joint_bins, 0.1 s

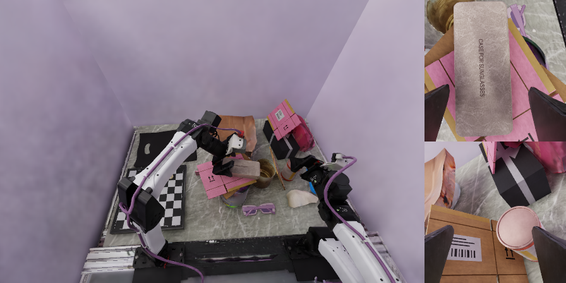R joints -2 34 18 7 3 29, 290 -309 185, 98 -9 -17, -16 -87 -47, 88. L joints -34 104 105 -68 47 60, 268 -5 243, -18 -76 -62, -97 25 -2, 88. Camera -82 72 826, 63 -1 -78, -5 -100 -3

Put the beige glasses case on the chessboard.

128 128 128 128 128 128 255 126 128 125 133 127 125 255
